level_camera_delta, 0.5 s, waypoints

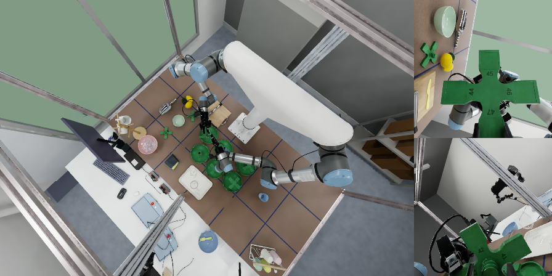R -9 1183 263, 8 4 -100, -67 74 -3, 46. L 48 1173 223, -42 9 90, -29 -96 -3, 33. Camera 1503, 0 98 17, 100 0 0

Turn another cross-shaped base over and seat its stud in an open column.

R506510539504500504461 L580556452433488509467
